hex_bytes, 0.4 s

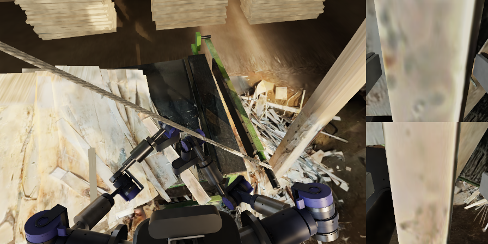R -4 1178 483, 0 100 0, 83 0 55, 90. L -111 1205 633, 1 100 0, 83 -1 56, 73. Camera 2148, -2 82 57, 100 2 0

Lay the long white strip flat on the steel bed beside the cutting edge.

8107B395C80080C7DE010800800800800800800A53
